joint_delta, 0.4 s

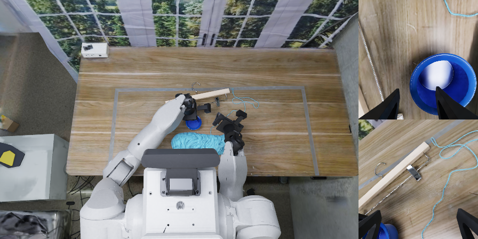R joints 25 3 -5 129 -44 -47 -30, 443 -236 128, 77 1 -63, -33 -85 -41, 89. L joints 21 11 -43 -94 -61 45 94, 481 -78 61, -1 -24 -97, -100 1 1, 43. Camera 48 10 1371, 30 -1 -95, -1 -100 1

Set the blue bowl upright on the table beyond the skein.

R500500500500500500500499 L482485502529504486455499
